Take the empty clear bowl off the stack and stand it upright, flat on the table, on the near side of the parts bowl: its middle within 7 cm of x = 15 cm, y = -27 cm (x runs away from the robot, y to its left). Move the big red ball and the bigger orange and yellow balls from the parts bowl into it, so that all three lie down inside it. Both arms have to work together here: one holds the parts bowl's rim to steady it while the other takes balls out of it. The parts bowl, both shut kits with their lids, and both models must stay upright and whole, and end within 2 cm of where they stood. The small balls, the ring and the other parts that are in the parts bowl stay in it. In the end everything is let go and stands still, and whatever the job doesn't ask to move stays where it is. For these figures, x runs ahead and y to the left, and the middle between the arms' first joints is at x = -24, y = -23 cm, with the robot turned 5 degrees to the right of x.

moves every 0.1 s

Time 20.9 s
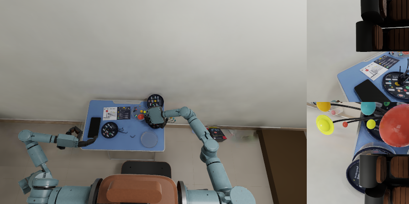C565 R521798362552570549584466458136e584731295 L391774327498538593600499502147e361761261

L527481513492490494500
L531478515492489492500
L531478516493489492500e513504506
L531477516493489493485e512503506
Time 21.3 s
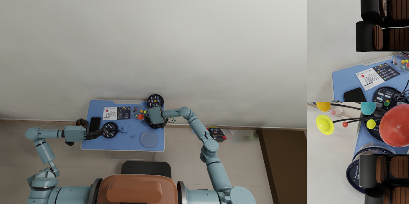C565 R521798362552570549584466458136e584731295 L404765333487552585597489521140e369763265

L530479514491489494485
L531478516492489493477
L532477516493489492478
L531478515492489493475
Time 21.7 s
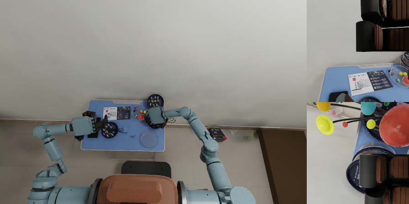C565 R521798362552570549584466458136e584731295 L418756339479565573590484540098e379764270

L531478515492489493480
L530478516493489493476
L530478516493489493480
L518487508496495496500
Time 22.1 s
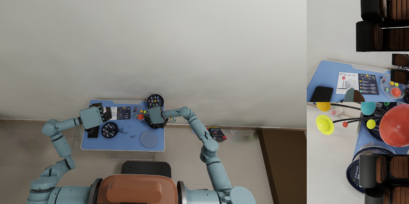C565 R521798362552570549584466458136e584731295 L430747345475576560581482556061e389763275

L505496501
hold
hold
L501499503500499498500e502500500
L505498510500497494500e508501499
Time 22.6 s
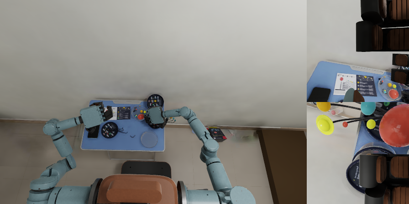C565 R521798362552570549584466458136e584731295 L431746347476576560580480557062e391763276

L509497520500495490500e515502499
L513499528499493486500e521502499
L515503535497491482500e527502497
L517510540495489481500e532501496
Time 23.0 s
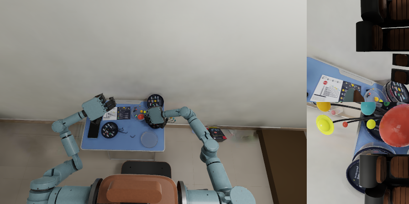C565 R521798362552570549584466458136e584731295 L437746361487582556565464567062e401763274

L519519541493486482500e536500495
L523531539491485483500e539498493
L528542535488485485500e541495493
L535552527484486488500e540492493
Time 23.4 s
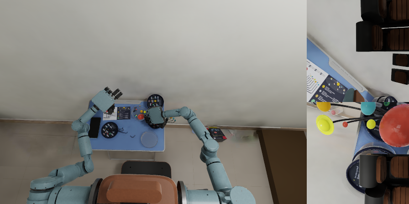C565 R521798362552570549584466458136e584731295 L447762378495592540538465586062e417762271

L541558517483488491500e538490492
L548560505483490494500e537488492
L552558494482493497500e535487491
L552551486483496500500e529486493
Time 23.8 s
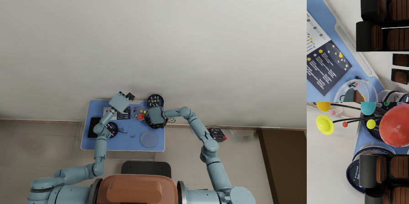C565 R521798362552570549584466458136e584731295 L467787379496599514523487596062e432757267

L550544481485497501500e525487493
L543533479488500502500e520489494
L533522482491501501500e515491496
L519512489495500501500e509494497
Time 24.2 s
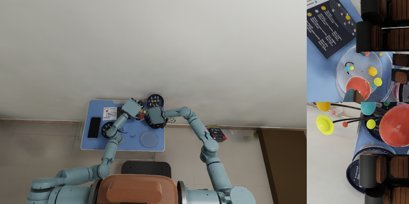C565 R521798362552570549584466458136e584731295 L483801371493600498522504597062e440752265

L507504496e503498498
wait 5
R500501500
hold
hold
hold
hold
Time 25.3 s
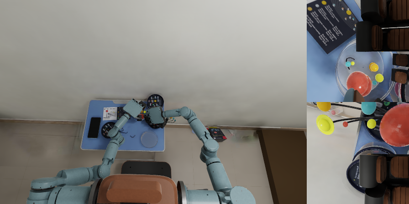C565 R521798362552570549584466458136e584731295 L484801370492600497522505597062e440752265

L499505499499503499490
L498508499499505499490
L497508500499505500500
L498507500500504500500e485506507
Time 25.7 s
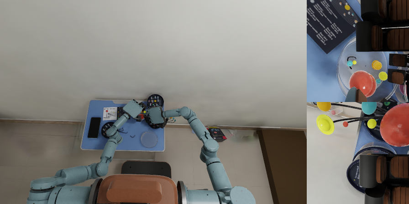C565 R521798362552570549584466458136e584731295 L484804369494600496528506596052e437753268

L498507501501503500500e487505506
L498507501500503501500
L498505501500502500500
L499504501501502500500
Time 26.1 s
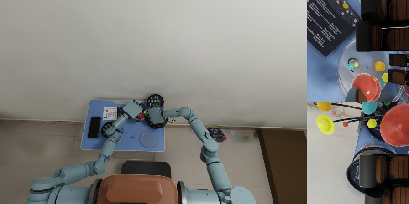C565 R521798362552570549584466458136e584731295 L484807370493600497532505594052e433754270

L499504500
L499502502
L500501503
L500501503
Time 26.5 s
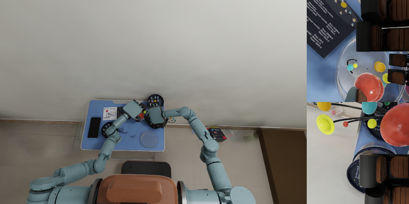C565 R521798362552570549584466458136e584731295 L484808370493600497533505594052e433754272

L501501503e494499506
L500500502e494500504
L500500502
L500500503
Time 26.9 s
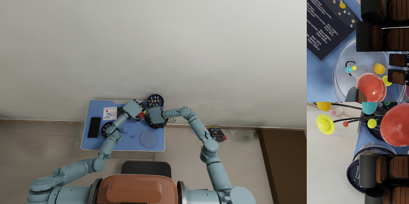C565 R521798362552570549584466458136e584731295 L484808372493600497533505594052e431753274

L500500502
L500500502
L501500502
L500500501
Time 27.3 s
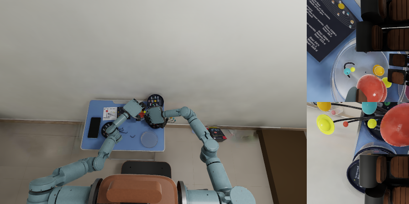C565 R521798362552570549584466458136e584731295 L484808372493600497533505594052e431752275

L500500499
L500501498
L500502498
L500502498
